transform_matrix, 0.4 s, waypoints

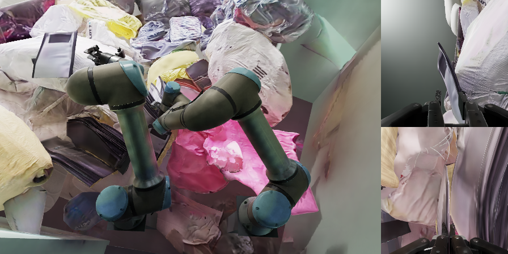R 460 203 56, -28 31 -91, 85 -36 -39, 3. L 683 533 412, 46 88 -11, -15 -5 -99, 27. Camera -113 -13 1144, 48 3 -88, 4 -100 -1
right matrix: 0.446 0.849 -0.283 0.460 0.881 -0.361 0.305 0.203 0.157 -0.386 -0.909 0.056; gripper: 0.003
left matrix: 0.876 -0.147 0.460 0.683 -0.470 -0.049 0.881 0.533 -0.107 -0.988 -0.112 0.412; gripper: 0.027

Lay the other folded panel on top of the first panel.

right matrix: 0.450 0.837 -0.310 0.455 0.879 -0.355 0.320 0.206 0.158 -0.416 -0.896 0.059; gripper: 0.000
left matrix: 0.876 -0.148 0.459 0.683 -0.470 -0.049 0.881 0.533 -0.108 -0.988 -0.112 0.412
